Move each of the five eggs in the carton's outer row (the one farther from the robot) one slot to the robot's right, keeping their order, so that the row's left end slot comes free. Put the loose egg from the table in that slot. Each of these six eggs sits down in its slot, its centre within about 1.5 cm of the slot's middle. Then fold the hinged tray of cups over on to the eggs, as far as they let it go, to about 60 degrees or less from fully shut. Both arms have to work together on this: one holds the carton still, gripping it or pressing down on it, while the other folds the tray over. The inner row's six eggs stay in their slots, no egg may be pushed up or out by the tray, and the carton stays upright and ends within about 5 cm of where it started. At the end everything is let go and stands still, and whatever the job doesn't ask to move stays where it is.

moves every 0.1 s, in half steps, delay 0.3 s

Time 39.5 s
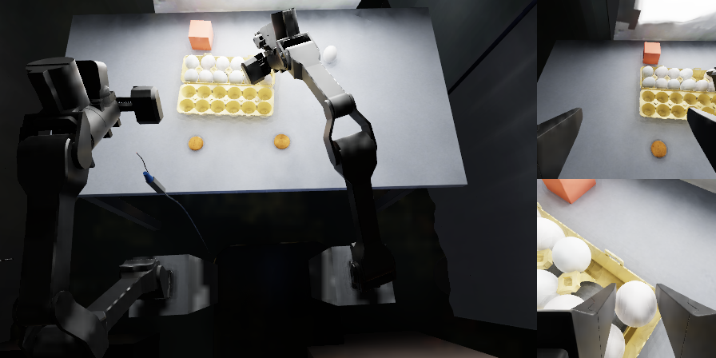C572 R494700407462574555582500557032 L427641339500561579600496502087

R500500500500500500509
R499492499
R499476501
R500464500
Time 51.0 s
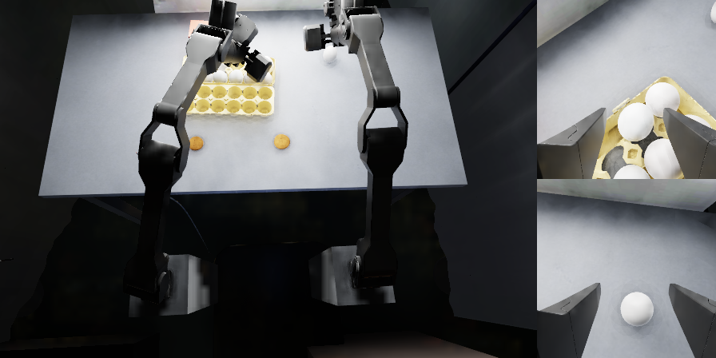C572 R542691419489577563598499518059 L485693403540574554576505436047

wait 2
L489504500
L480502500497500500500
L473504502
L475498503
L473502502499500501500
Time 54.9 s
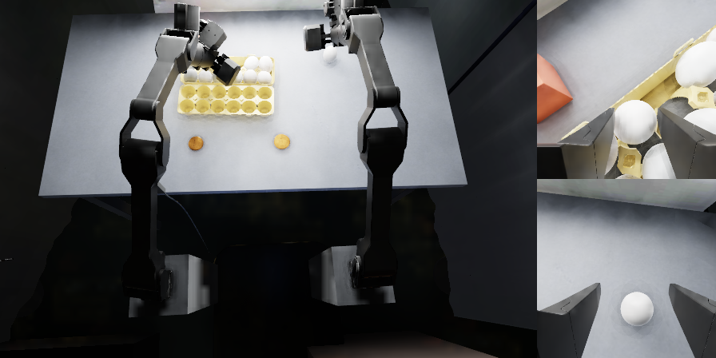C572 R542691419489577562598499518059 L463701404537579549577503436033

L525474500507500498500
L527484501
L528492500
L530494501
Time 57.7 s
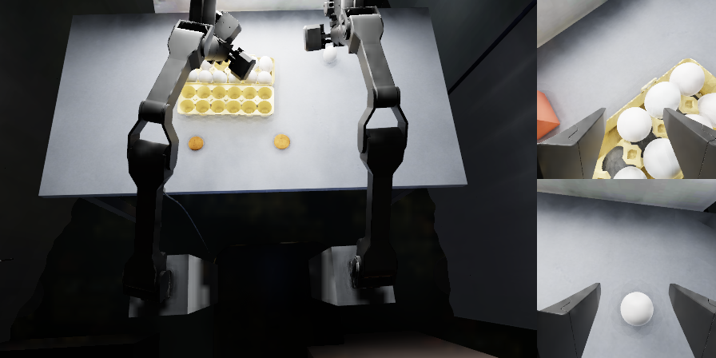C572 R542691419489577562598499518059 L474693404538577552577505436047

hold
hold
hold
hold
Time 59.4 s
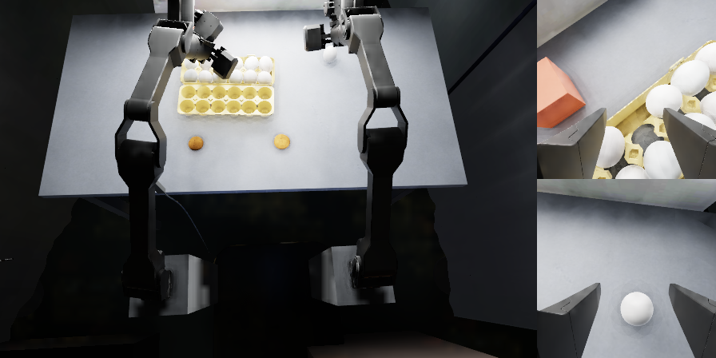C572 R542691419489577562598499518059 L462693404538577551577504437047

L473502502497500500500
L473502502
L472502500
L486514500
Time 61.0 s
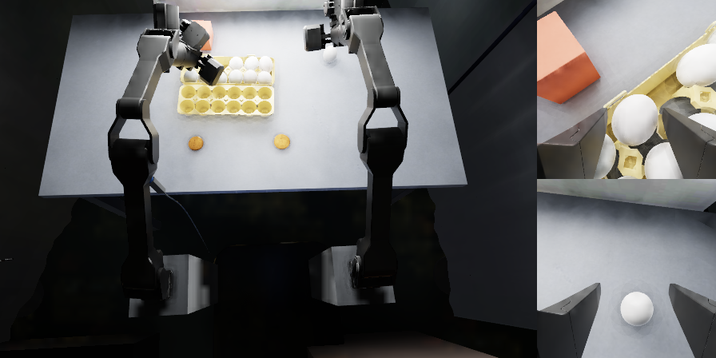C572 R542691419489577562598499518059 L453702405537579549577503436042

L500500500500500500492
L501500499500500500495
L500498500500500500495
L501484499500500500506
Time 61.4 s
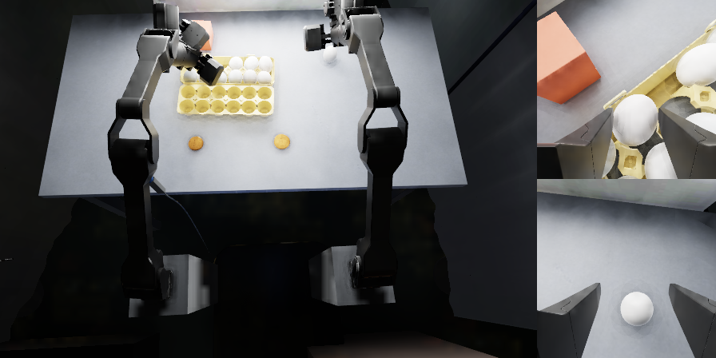C572 R542691419489577562598499518059 L452702405537579549577503436035

L501468499
L504458499
L506456500503500500500
L516468498
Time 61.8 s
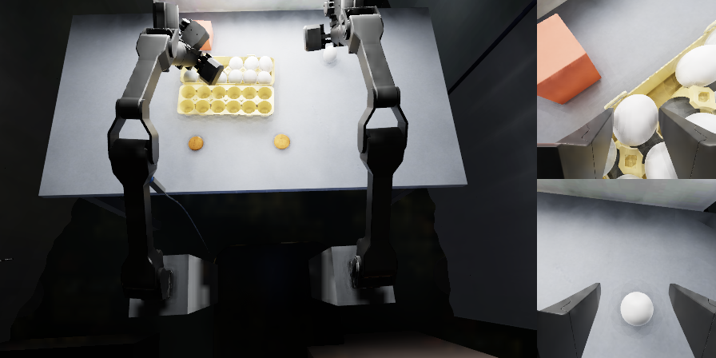C572 R542691419489577562598499518059 L452701404537579549577503436035

L518480498503498500500
L527488498
L527496498
L525500500
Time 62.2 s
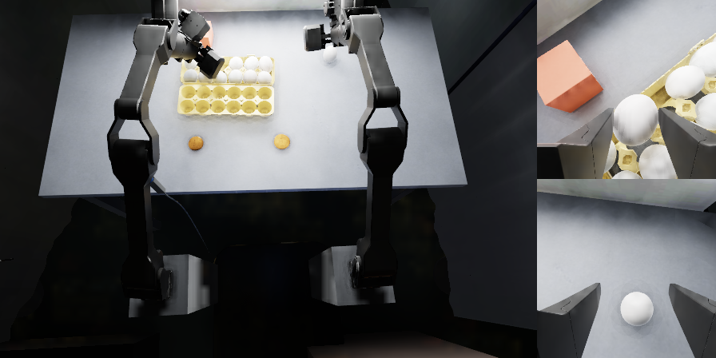C572 R542691419489577562598499518059 L455693404537578550577504436035

L524506498499500499500
L518516498
L511526500
L506524500497500500500
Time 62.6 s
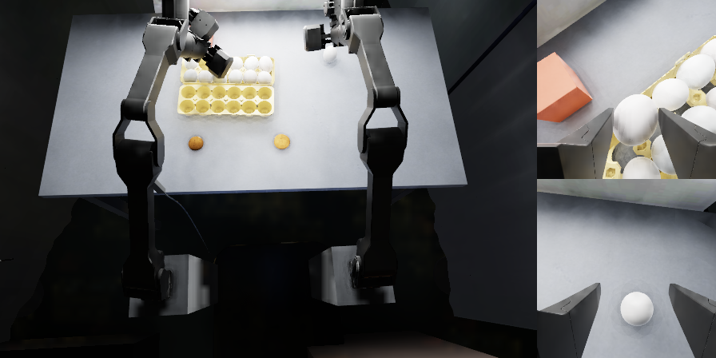C572 R542691419489577562598499518059 L460693404537578550577505436035

L500524500
L501522501
L499522501
L500518500
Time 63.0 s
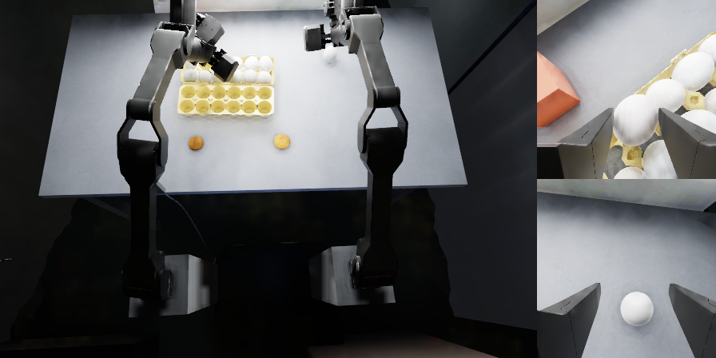C572 R542691419489577562598499518059 L463696404538578549577504436035

L499518501
L500514500500500500514
L499504499500500500513
L499500499500500500509
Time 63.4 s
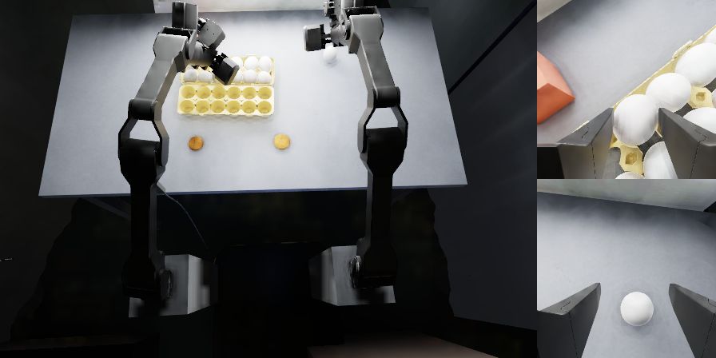C572 R542691419489577562598499518059 L463701404537579549577503436035

L500496500
L499484499
L500468500
L500452500
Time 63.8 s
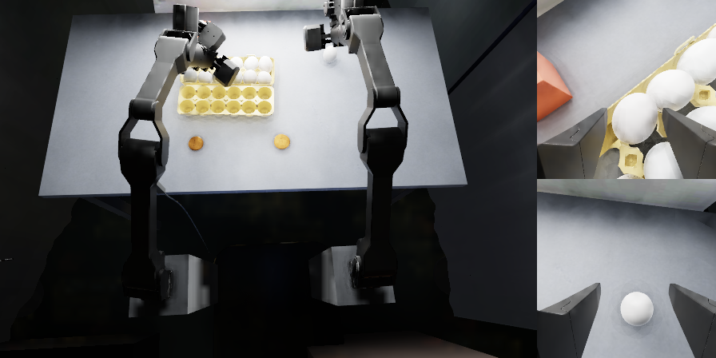C572 R542691419489577562598499518059 L463702404537579549577503436046

L499444499503500500500
L499462499
L500488500
hold
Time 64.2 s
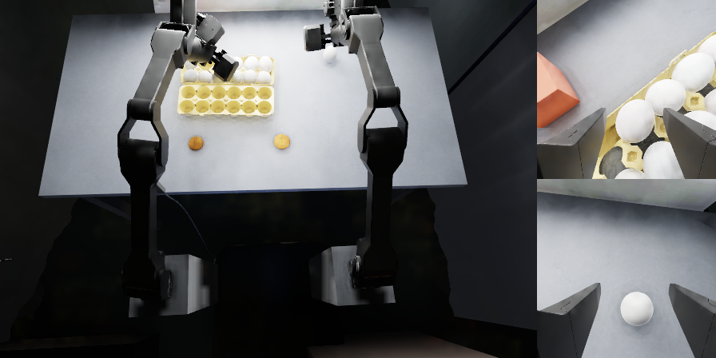C572 R542691419489577562598499518059 L463695404538578549577504436047

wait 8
L497504500
hold
hold
hold
hold
hold
L492498500
L477500500
L470502502
L472502500
L475502500
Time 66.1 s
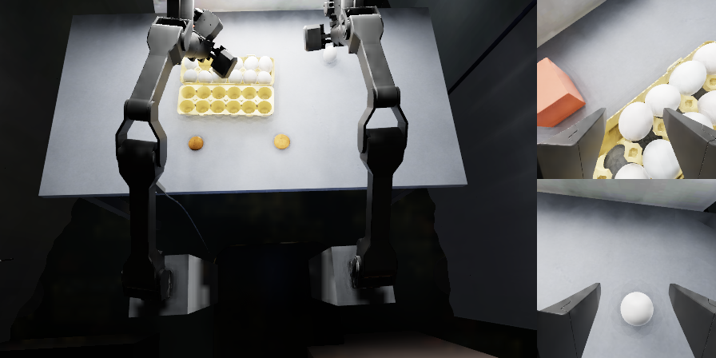C572 R542691419489577562598499518059 L462692404538578550577504436047

L473502499
L473500502
L472500500
L472500500
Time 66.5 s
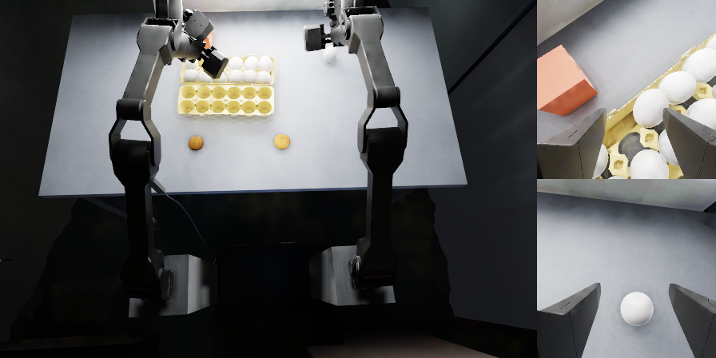C572 R542691419489577562598499518059 L457693404537578550577504436047

L470502499
L472502500
L472502500499498501500
R503508500499500499500 L473502502
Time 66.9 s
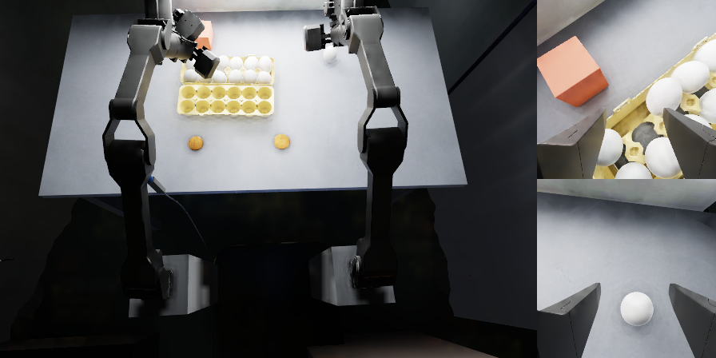C572 R542691419489577562598499518059 L451693404538578550577504436047

R506516500496500499500 L475502500
R507520498 L475502500
R507522498494502500500 L473502499
R503522500 L482512502
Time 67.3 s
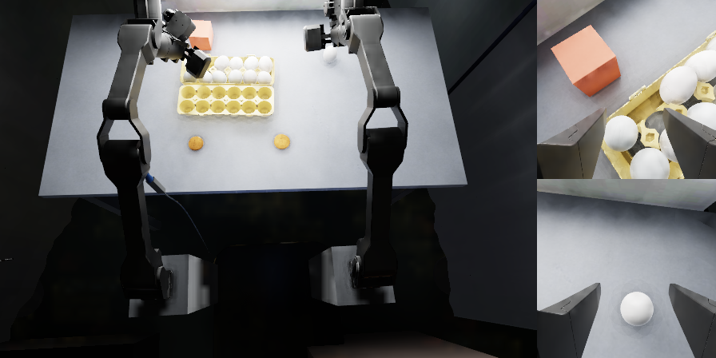C572 R542692419489578562598500518059 L445693404537578550578504437047

R501524501 L493524502
R499522501 L501528501
R499526501 L501530501
R499528501 L499528501
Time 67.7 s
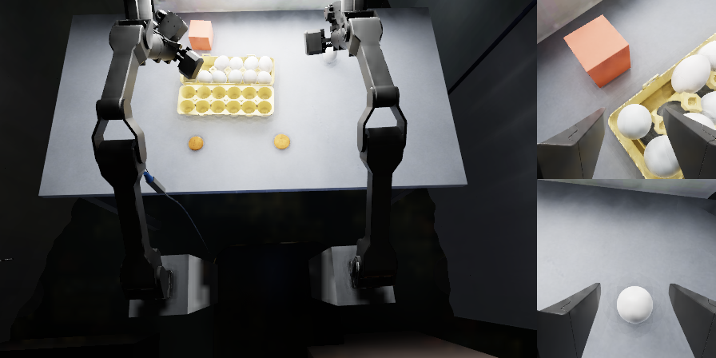C572 R543696419489579560598500518059 L441695404537578550578504437047

R500522500 L500520500
R499514499 L500514500
R500508500 L501510501
R501506501499500499495 L500506500499500501495
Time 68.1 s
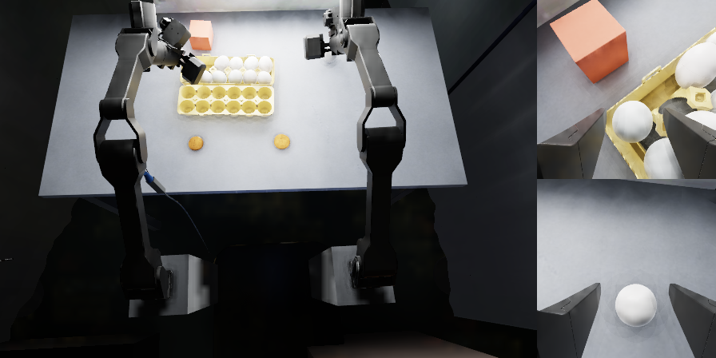C572 R543701419489579560598500518059 L441700404537578550578504437047

R500502500499500499495 L497504500499500501495
R497500500500498500492 L499500501500500500492
R501500501500500500492 L500500500500500500492
R501498501500500500495 L500500500500500500492
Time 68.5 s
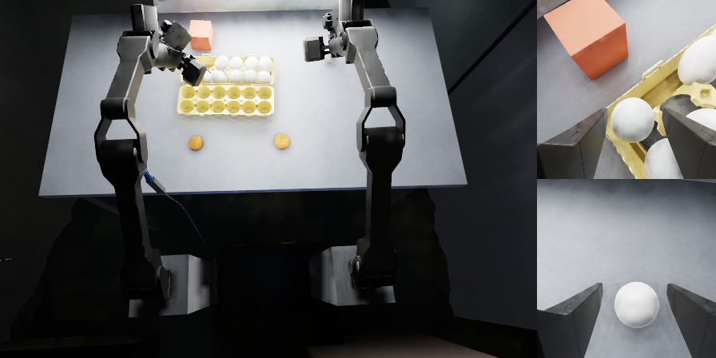C572 R543703419489580559598500518053 L441702404537579550578504437041

R500498500500500500492 L500500500500500500492
R500502500500500500492 L500500500500500500495
R500504500500500500492 L500500500500500500495
R500502500500500500492 L500500500500500500506
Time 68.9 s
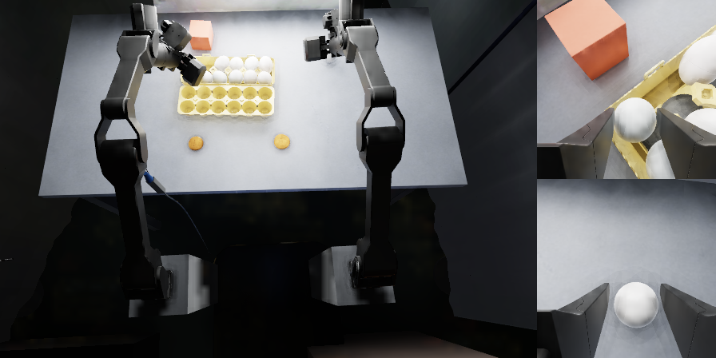C572 R543703419490580559598500518041 L441702404537579550578504437034

R501500499500500500495
R500498500500500500492
R500500500500500500495
R500498500500500500495
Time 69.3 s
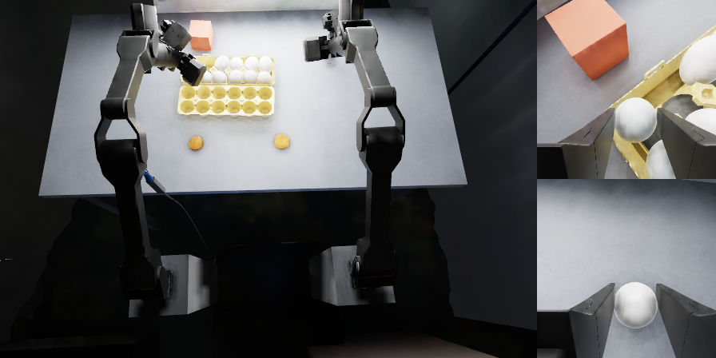C572 R543703419489580559598500518033 L441702404537579550578504437033

R503482500500500500506 L501486499
R501468499 L499464499
R499456499 L504458499
R497456500506500500500 L508454500
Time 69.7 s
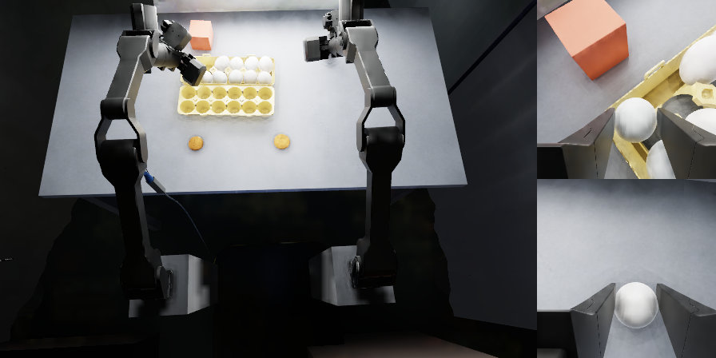C572 R543703419490580559598500518033 L441702404537579549578504437033

R500470500 L514464500
R500486500 L521476501
R499496499 L513490501
R500498500 L516494501
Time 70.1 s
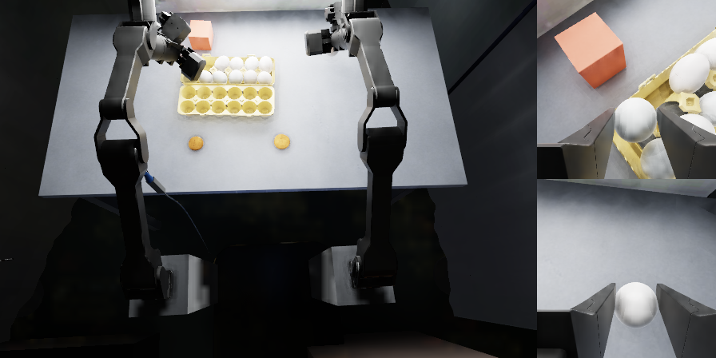C572 R543695419490579561598500518033 L442694404537579549577504436033

R499492501 L521496501
R499494501 L525498502
R497494500 L528502502
R499496499 L514500503
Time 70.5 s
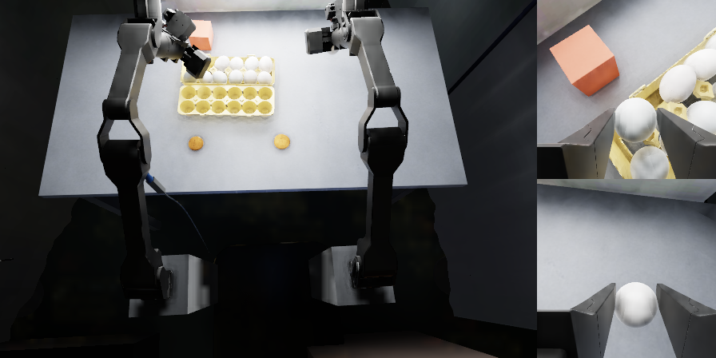C572 R543694419489579561598499518033 L446693404537579549577504436033

L506512503
R499494501 L504524501
R497494500 L504522501
R499492501 L501522501
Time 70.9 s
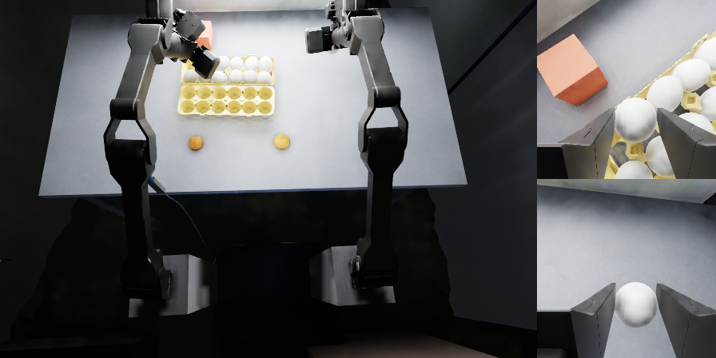C572 R543694419489579561598500518033 L451693404537579549577504436033

R500496500 L501522501
R500496500 L499520501
R499496501 L497514503
R500494500 L497514503
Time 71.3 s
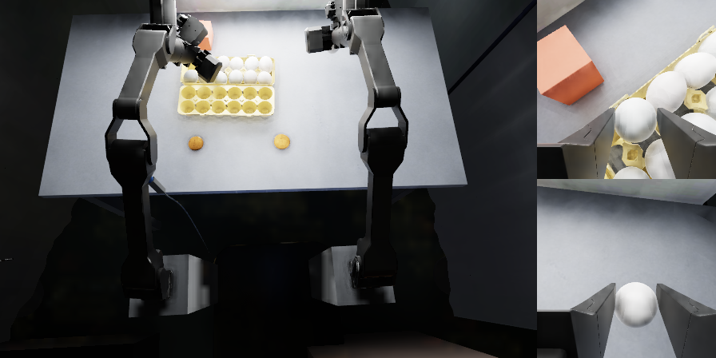C572 R543693419489578561598499518033 L452697404537579549577504436033

R500494500 L496512501500498500516
R499494501503500500500 L497508500499498499516
R499482501 L497502500500500500510
R500474500504500501500 L497494503
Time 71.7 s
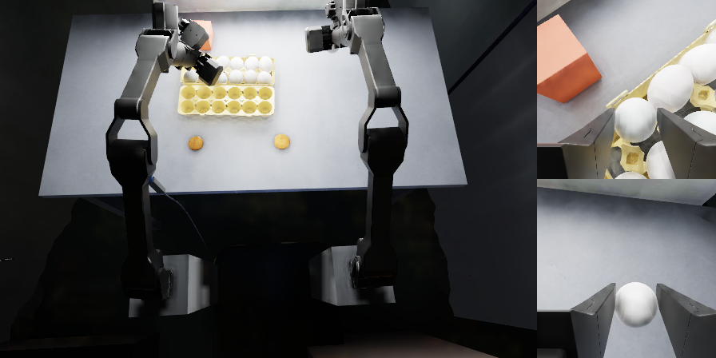C572 R543692419489578561598499518033 L452701404537579549577504436035

R499472499 L499496501
R499480499503500500500 L499494501
R499474499506500500500 L497482500
R499462499507500501500 L501470499
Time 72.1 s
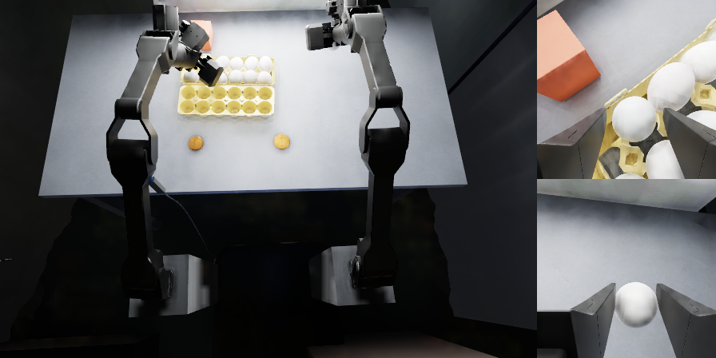C572 R543689419489577563598499518033 L452702404537579549577504437047

R499454499508500500500 L497452500
R503452500508500500500 L499440499503500500500
R499472499 L499462499
R499490499 L499484501
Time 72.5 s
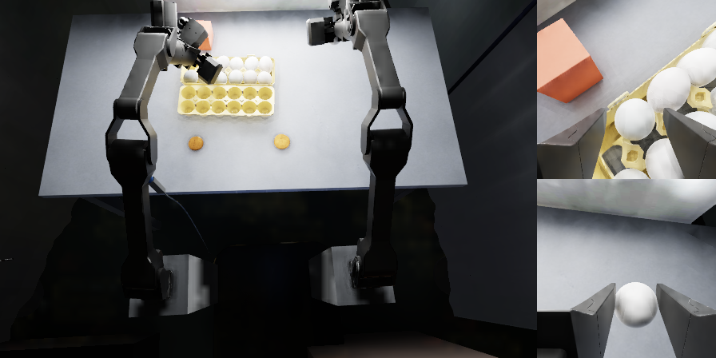C572 R543683419489574566598499518033 L452698404537579549577504437047

hold
hold
hold
hold
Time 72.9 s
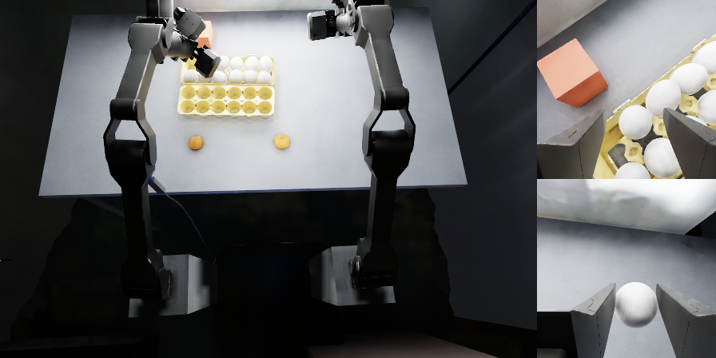C572 R543678419489572568598498518033 L452692404537578550577504437047

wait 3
R494502497
R480508489499496499500
R463514478497492500500
R446524464494490500500
R436532449493488499500
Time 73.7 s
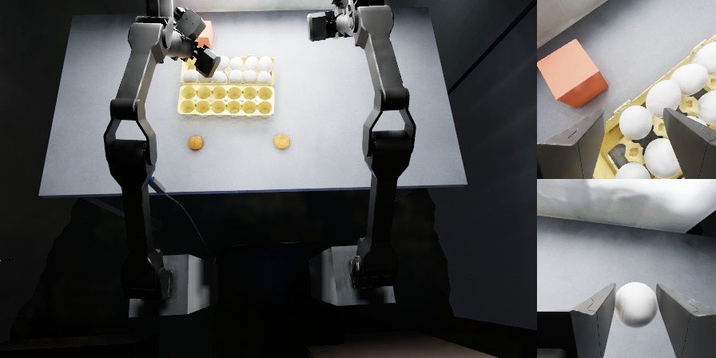C572 R542679418489573568598498518033 L452692404537578550577504437047

R431536439493486499500
R428540428493484499500
R435542420493484499500
R441542417493484499500
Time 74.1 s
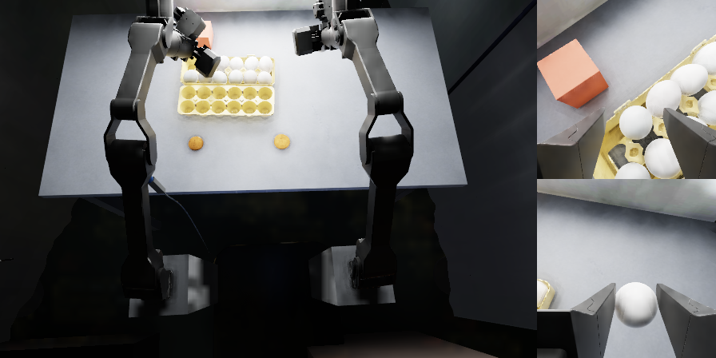C572 R533683411485575565597499524033 L452692404537578550577504437047

R448540419493486499500
R461532428494488497500
R472528442496492499500
R484516465499496499500
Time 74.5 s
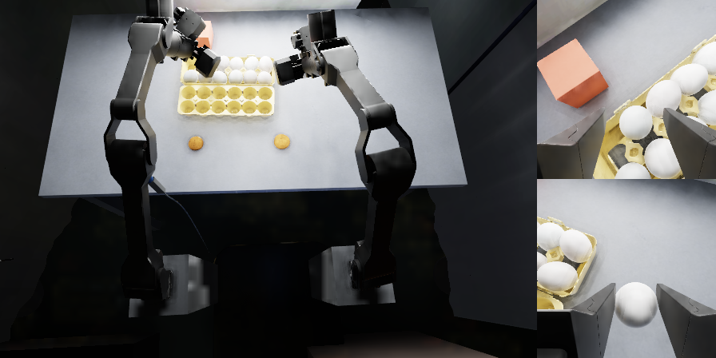C572 R519692394478578558593500536033 L452692404537578550577504437047

R494508486
hold
hold
hold
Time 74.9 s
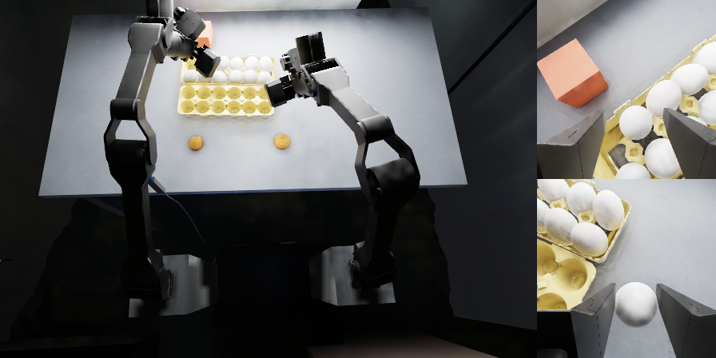C572 R513696383475580555591500541033 L452692404537578550577504437047

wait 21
R500510500
R500522500
R501528501
R501528501
R500524500
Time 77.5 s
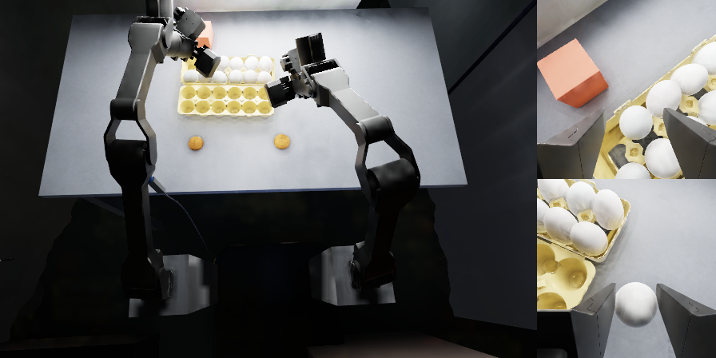C572 R513697383476580555591500541033 L452692404537578550577504437047

R499518501
R500514500
R500510500
R500506500
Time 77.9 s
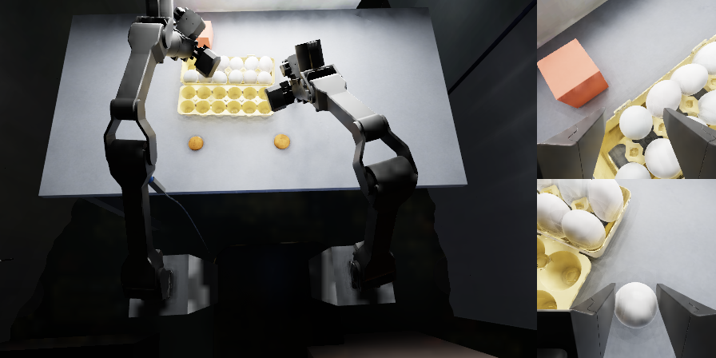C572 R513701383476580555591500541033 L452692404537578550577504437047

R500504500
R500502500497500500525
R499502501500500500525
R500500500500500500516
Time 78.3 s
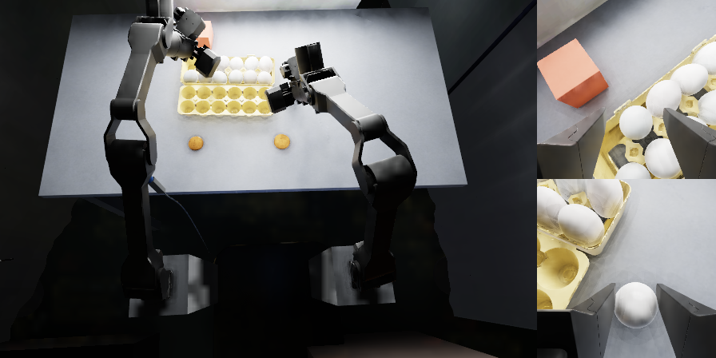C572 R513703383476580555591500541033 L452692404537578550577504437047

hold
hold
hold
hold
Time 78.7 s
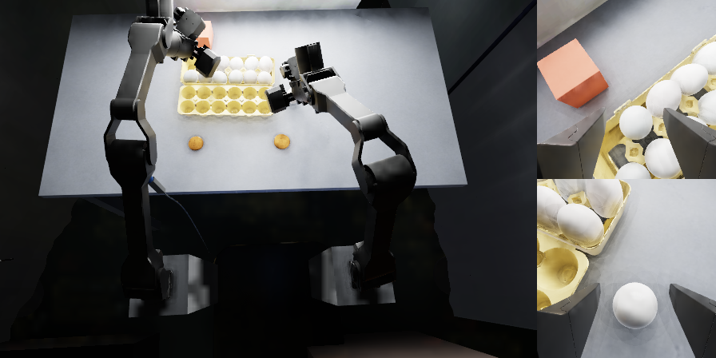C572 R514703383476580555591500541059 L452692404537578550577504437047

hold
R499498501
R500496500
R500484500
R500470500
R500446500500500500521
R501434499500498500521
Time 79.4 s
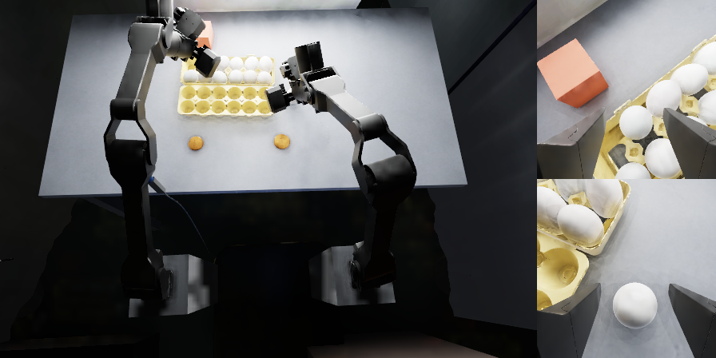C572 R514703383476580555591500541058 L452692404537578550577504437047

R501428499500498500511
R501434499
R499462499
R501488499
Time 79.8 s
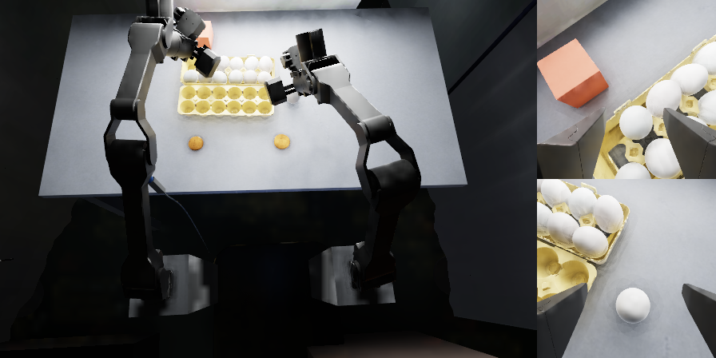C572 R514692383476580554591500541081 L452692404537578550577504437047

hold
hold
hold
hold
